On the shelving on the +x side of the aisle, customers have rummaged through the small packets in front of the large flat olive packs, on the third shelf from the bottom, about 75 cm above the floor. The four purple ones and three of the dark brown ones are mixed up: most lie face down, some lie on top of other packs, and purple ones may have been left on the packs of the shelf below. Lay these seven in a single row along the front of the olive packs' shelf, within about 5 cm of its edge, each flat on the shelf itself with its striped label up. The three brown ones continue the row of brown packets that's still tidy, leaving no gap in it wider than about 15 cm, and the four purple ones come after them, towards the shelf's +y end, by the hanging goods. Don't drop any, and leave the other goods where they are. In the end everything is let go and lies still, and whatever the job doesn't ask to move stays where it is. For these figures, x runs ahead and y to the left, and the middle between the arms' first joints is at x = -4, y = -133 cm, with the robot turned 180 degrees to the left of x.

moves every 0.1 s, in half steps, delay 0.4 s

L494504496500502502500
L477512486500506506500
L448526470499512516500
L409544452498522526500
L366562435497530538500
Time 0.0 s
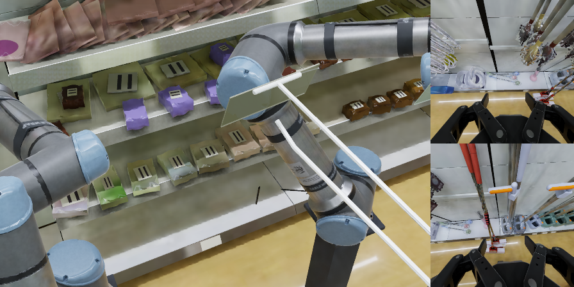C543 R452689317519587455408500461088 L643691405518588457408499461088

L321576426499538548500
L274586427502544560500
L313568445503536548500
L280572457508540557500
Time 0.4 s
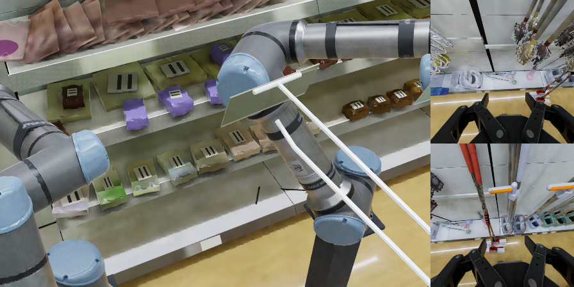C543 R452689317519587455408500461088 L636695401509589455406493466088

L247572473514544563500
L293558484513536551500
L251560503518540559500
L217558531526544566500
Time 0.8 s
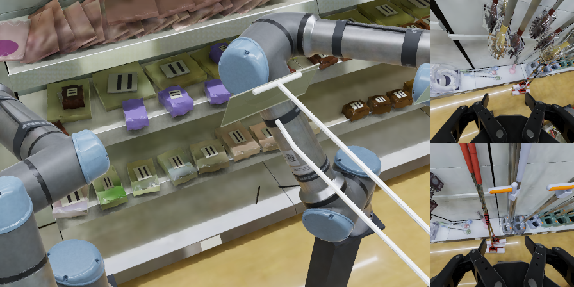C543 R452689317519587455408500461088 L609705392479588457406469484088

L269544533522536554500
L235544565532540562500
L306530555525530546500
L270530589537536553500
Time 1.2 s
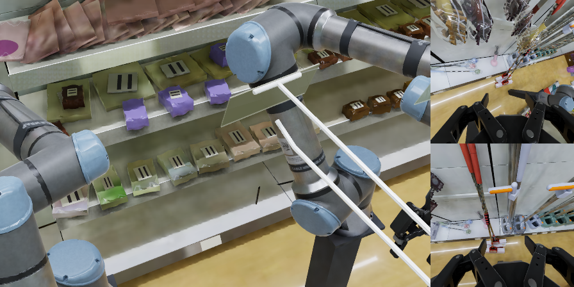C543 R452689317519587455408500461088 L579713391451581469415447496088

L241526627550540557500
L288520612543534547500
L267516651555536550500
L334510617542526535500
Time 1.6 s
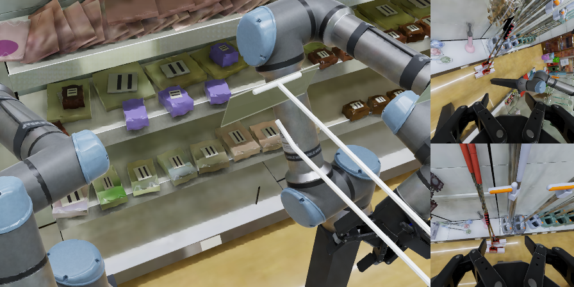C543 R452689317519587455408500461088 L551717398430570487429430501088

L315508656556530538500
L307504696568534537500
L347502664556528530500
L343502698568532527500
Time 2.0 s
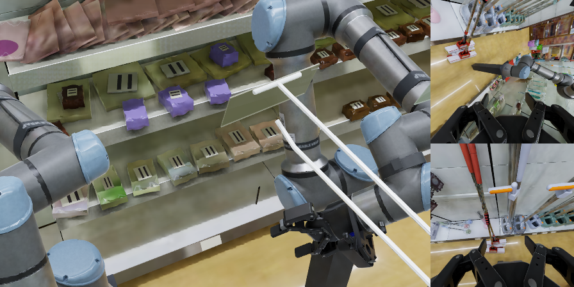C543 R452689317519587455408500461088 L527719412418557509443418496088

L353500723577532521500
L388500683561526514500
L394502707570528509500
L407504722574528501500
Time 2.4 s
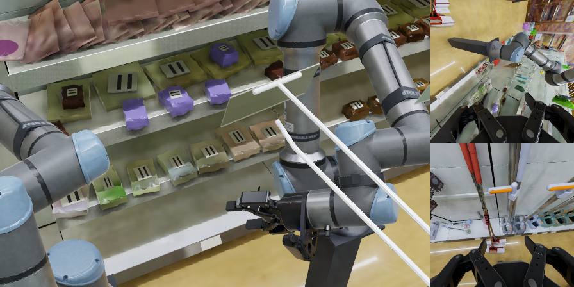C543 R452689317519587455408500461088 L504720435414537534454413479088

L418508743581530493500
L441508695565524492500
L455512697563524486500
L469516694559524480500
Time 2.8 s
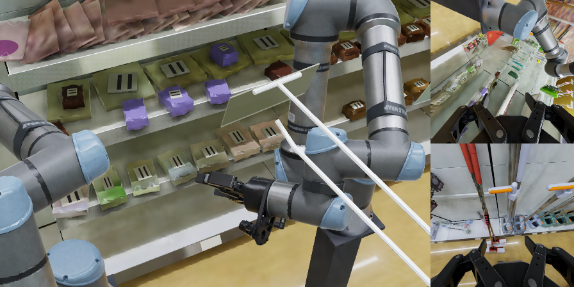C543 R452689317519587455408500461088 L491720457417522551456418463088

L479520699560524474500
L491522696558524472500
L502524681552522469500
L508524655542518471500
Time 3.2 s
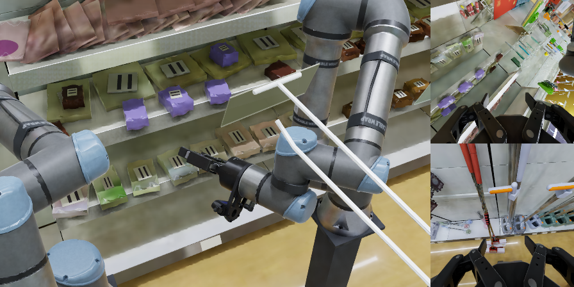C543 R452689317519587455408500461088 L483721485425507565446436445088

L512522625534514474500
L510516591523510482500
L508512557515508487500
L506506532509504493500
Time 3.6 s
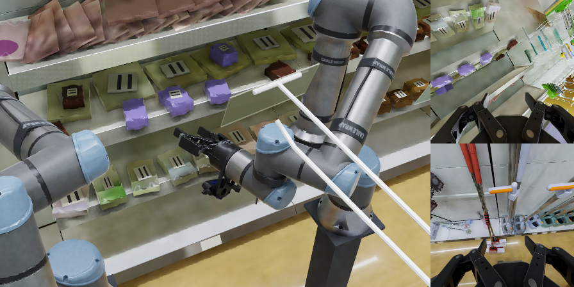C543 R452689317519587455408500461088 L482724507432500573435456439088

L503504516504502496500
L501502508
L502502504
hold
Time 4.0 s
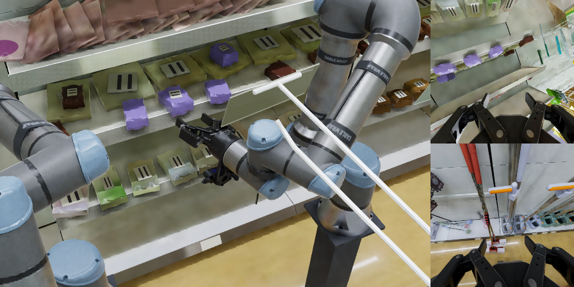C543 R452689317519587455408500461088 L483725515434499575430464438088

hold
hold
L509486519504488494500
L520470537509474489500
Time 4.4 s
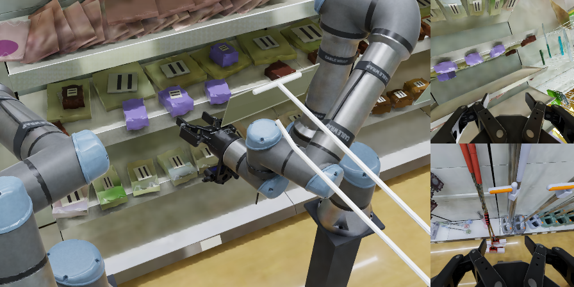C543 R452689317519587455408500461088 L484725516434499575430466438088

L528456558509464481500
L537446571510460473500
L545440583502466464500
L550438590497474454500
L552438590487488447500
L554440590482500445500
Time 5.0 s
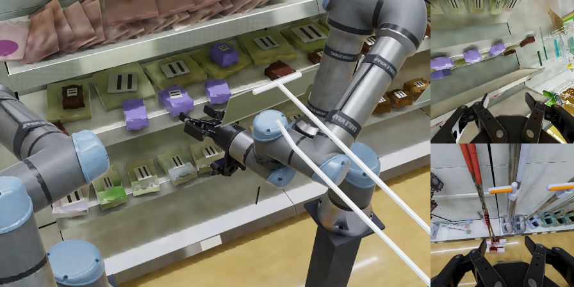C543 R452689317519587455408500461088 L486720522425500566436473428088

L551446582478512446500
L549452575475520448500
L544456567475524452500
L538460561475528456500
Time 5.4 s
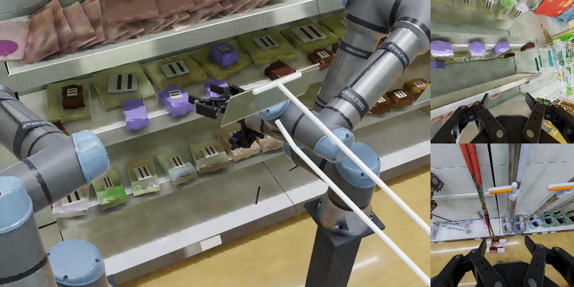C543 R452689317519587455408500461088 L491714531421514560439483423088

L536462557473532460500
L535464552472536462500
L533464552470540464500
L533464550468542464500
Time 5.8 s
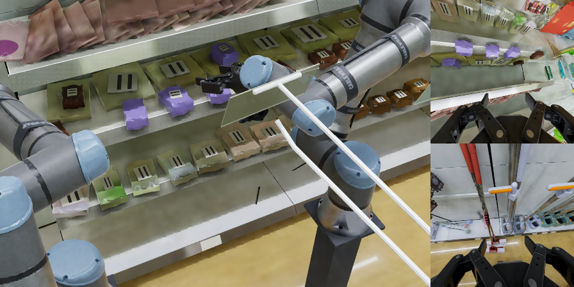C543 R452689317519587455408500461088 L496708540431536563430490430088

L531466548468544466500
L529468546470544468500
L522476534478534476500
L515484523485524485500
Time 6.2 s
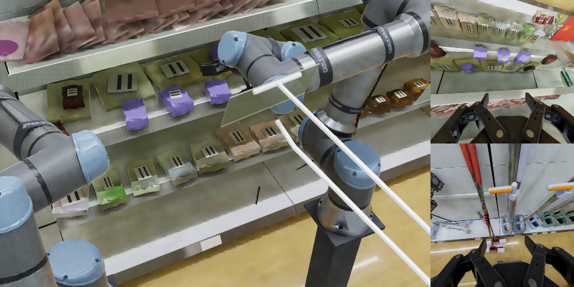C543 R452689317519587455408500461088 L501703547451556567417495444088

L509492513491514491500
L504496506496506496500
hold
hold
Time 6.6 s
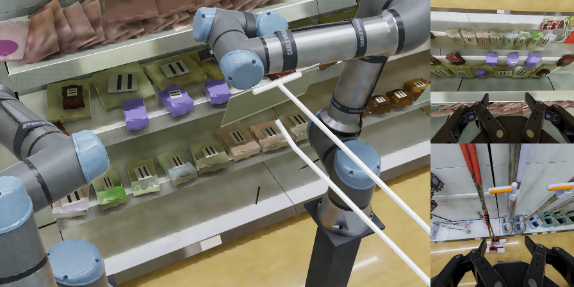C543 R452689317519587455408500461088 L504700552468567567410499457088

hold
hold
L500498500486534531500
L500498500470566564500
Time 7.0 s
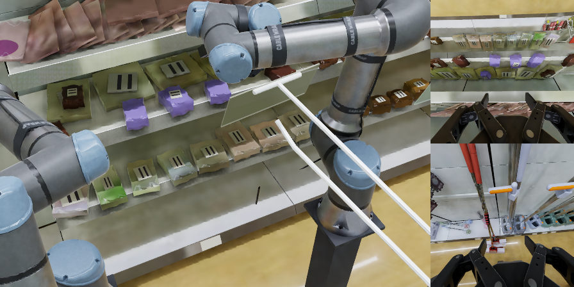C543 R452689317519587455408500461088 L504700552470568567409500459088

L500500500458596593500
L500500500448616613500
L500500500444626623500
L500500500441632628500
L500500500441636634500
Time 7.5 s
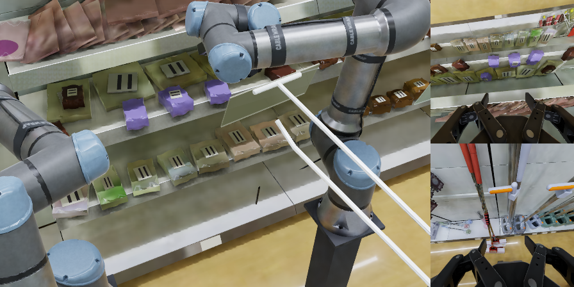C543 R452689317519587455408500461088 L504700552470568567405483475088

L500500500439640638500
L500500500436646642500
L500500500434650648500
L500500500432654652500
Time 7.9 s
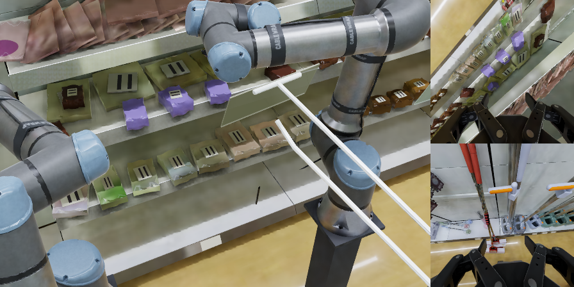C543 R452689317519587455408500461088 L504700552470568567424441526088

L500500500430660656500
L500500500443632629500
L500500498455604601500
L500500498467576574500
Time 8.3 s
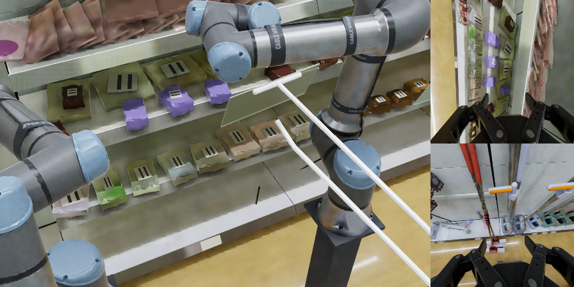C543 R452689317519587455408500461088 L504700552470568567488428568088

L500500498479550549500
L500500500488526527500
L502502500495512514500
L502502500498506506500
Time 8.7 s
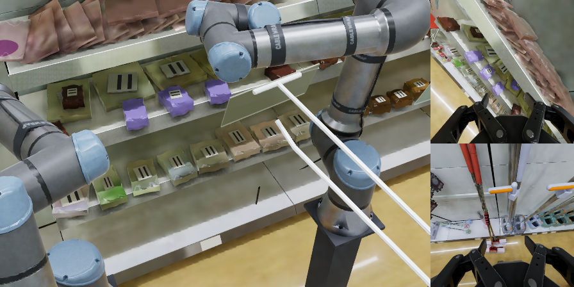C543 R452689317519587455408500461088 L504699552470568567542447573088

hold
L492502499500504502500
L468510502504508506500
L434522504507516513500
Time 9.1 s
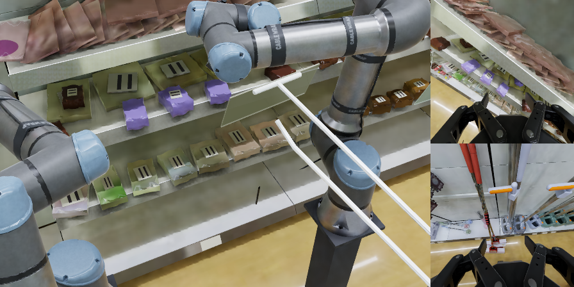C543 R452689317519587455408500461088 L504700552470568567556456570088

L391540505511526523500
L353560504514534533500
L321584504519542541500
L302610501523546550500
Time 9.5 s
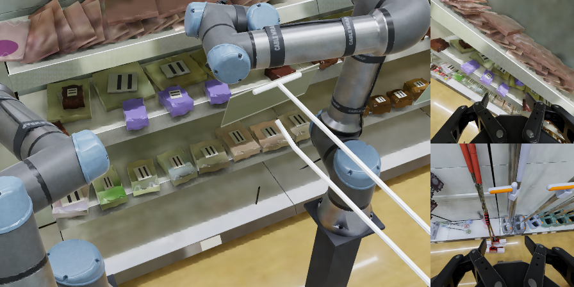C543 R452689317519587455408500461088 L502700552471567568558456569088

L294636498526546556500
L296660494528544562500
L348630494523532550500
L362640493523528552500
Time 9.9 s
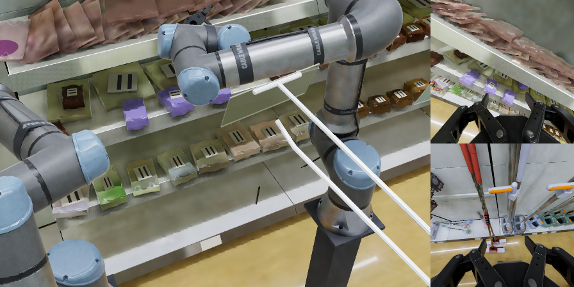C543 R452689317519587455408500461088 L484708553473559576573461556088

L376648490523524552500
L385658488522522554500
L399658487521520551500
L421642489519516545500
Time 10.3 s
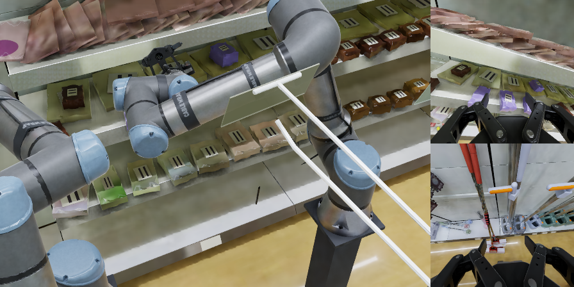C543 R452689317519587455408500461088 L461725553475544586589474539088

L445610490514510535500
L466574494510506525500
L480542495505502514500
L490522497503502508500
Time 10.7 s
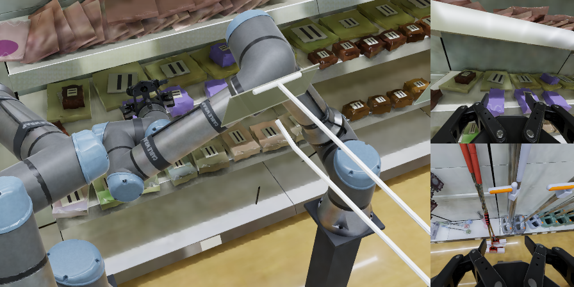C543 R452689317519587455408500461088 L448743552476531592595491528088

L494510498
L498504498
hold
hold
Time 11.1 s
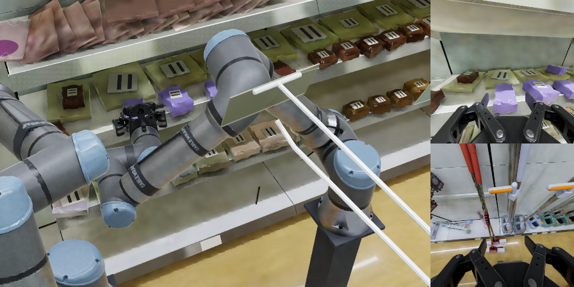C543 R452689317519587455408500461088 L444752551475524594597499526088

hold
hold
L498510506500494500500
L497520514500490500500
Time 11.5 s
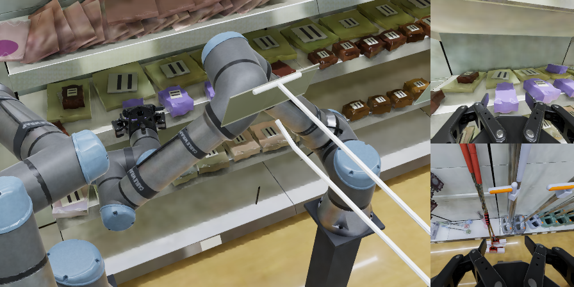C543 R452689317519587455408500461088 L444752551476524594597500525088

L497528522500486500500
L494530528500488500500
L492532530500492500500
L492532532
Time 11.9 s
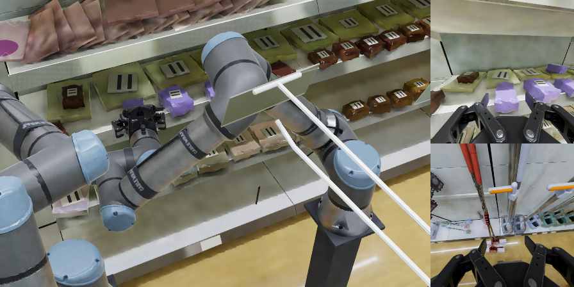C543 R452689317519587455408500461088 L443753551474524593596500527088

L490534531
L490534531
L490536531
L492536532
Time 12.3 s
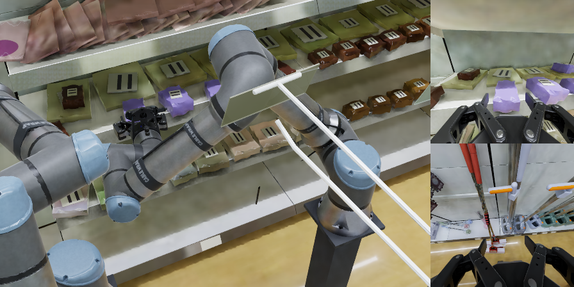C543 R452689317519587455408500461088 L443757554470524592595500531088

L494528524500500500460
L495518516500500500460
L497512510500500500460
L500506506
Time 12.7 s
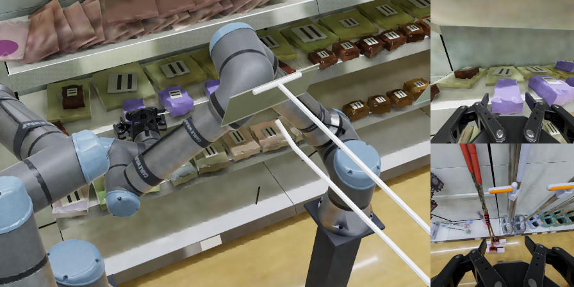C543 R452689317519587455408500461088 L442761558470524592595500531088

L500504504498500500460
L500502502498500500460
L500502502498500500460
L500502502500500500460
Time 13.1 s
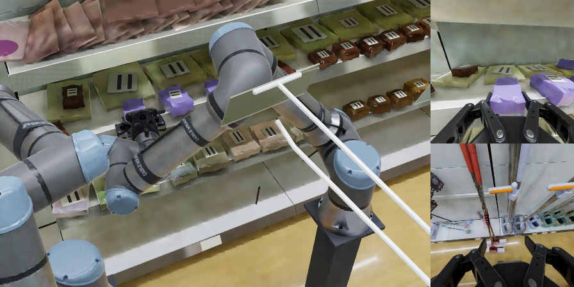C543 R452689317519587455408500461088 L441763559470524592595500531064

hold
hold
hold
hold
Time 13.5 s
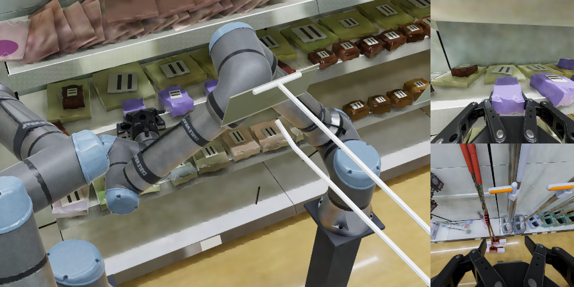C543 R452689317519587455408500461088 L441763560470524592595500531063

L497478510506494502490
L495454518510488505490
L492430526516482507490
L490410531519478509490
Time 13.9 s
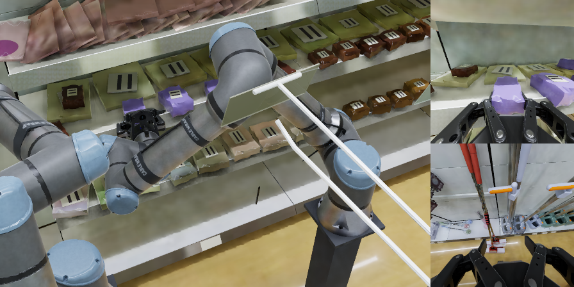C543 R452689317519587455408500461088 L441763560470524592595500531063

L492426526516484507490
L495444518512488505490
L497464510508494503490
L498480504
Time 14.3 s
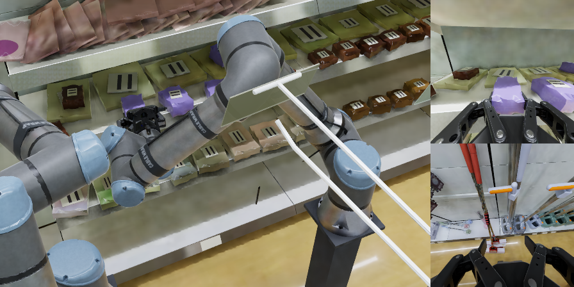C543 R452689317519587455408500461088 L440757562463518591593500537063

L500488502
L500492500
L500494500
L500494500
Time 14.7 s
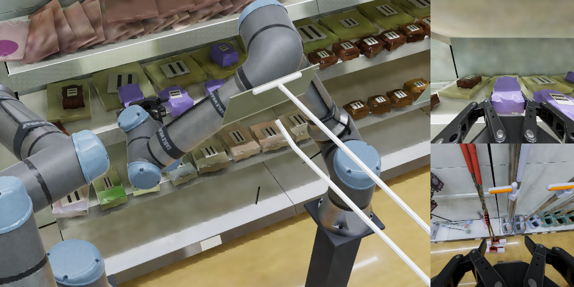C543 R452689317519587455408500461088 L440752564460514591591499541063

L500496500
L500496500
hold
hold
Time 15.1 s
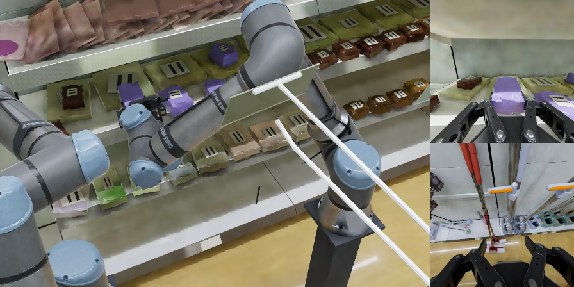C543 R452689317519587455408500461088 L440752564460514591591499541063

hold
L500498500517494461490
L500498500535488420490
L500498500552482381490
L500498500564478356490
L500500500571476342490
L498500500573474336490
L498500500575474333490
L498500500576474329490
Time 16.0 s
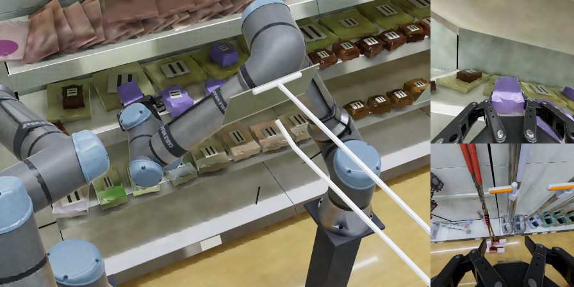C543 R452689317519587455408500461088 L440752564460514591582462542063

L500500500578472325490
L500500500580472321490
L500500500582472317490
L498500500583472313490
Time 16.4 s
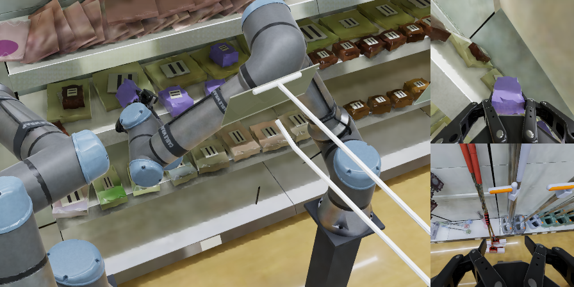C543 R452689317519587455408500461088 L440752564459514590537412530063

L500500500585470311490
L500500500587470305490
L500500500589470303490
L500500500590470300490
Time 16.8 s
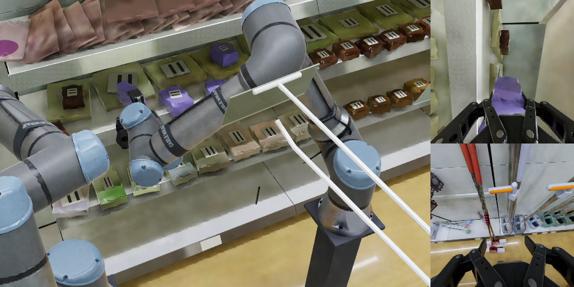C543 R452689317519587455408500461088 L440752564459514590472404503063

L498508500587480341490
L498516500580488383490
L500516500567492420490
L500522500565498454490
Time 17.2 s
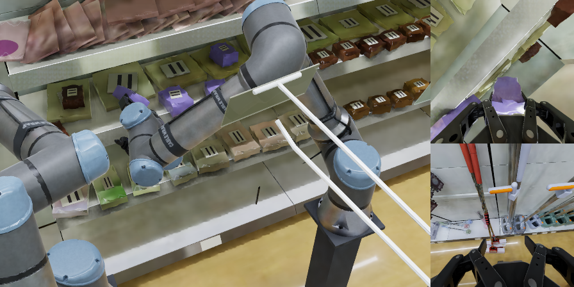C543 R452689317519587455408500461088 L440752564459514590422443474063

L498526498558500478490
L504522498551502493490
L506524498552504507490
L508526499555504516490
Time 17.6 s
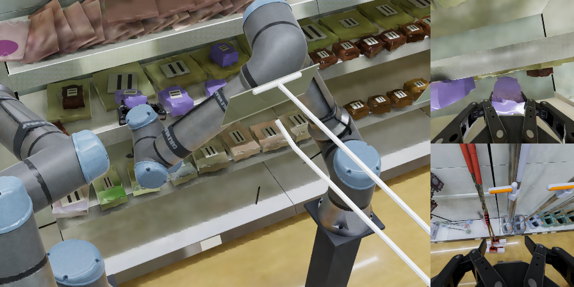C543 R452689317519587455408500461088 L439754564458506591409491459063

L508534499545502515490
L512540501537502513490
L514532501527504510525
L516524501520504507525
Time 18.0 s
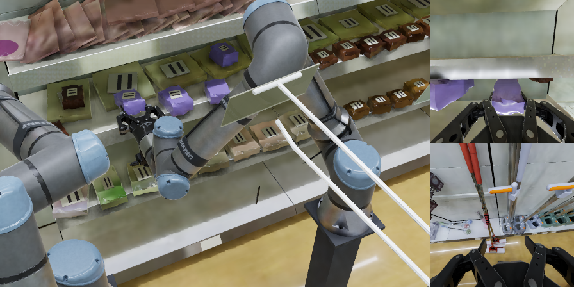C543 R452689317519587455408500461088 L438757564458491590409499458063

L512514501512502505525
L508508501506502502525
L504506500502500500522
L502504500
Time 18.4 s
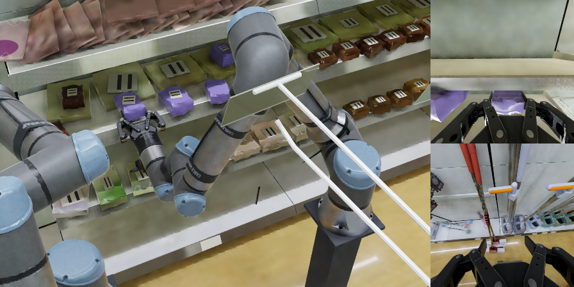C543 R452689317519587455408500461088 L439760564460479589409500459063

L500504500
L500504500
hold
hold
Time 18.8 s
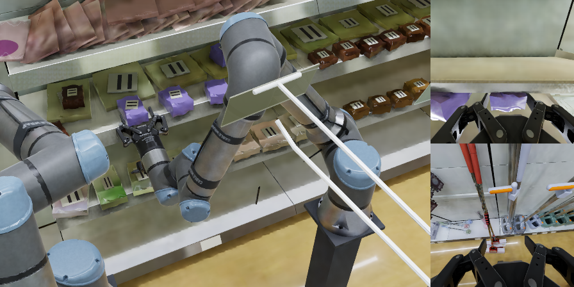C543 R452689317519587455408500461088 L440760564460476589409500459088

hold
hold
hold
L500472500488500495500
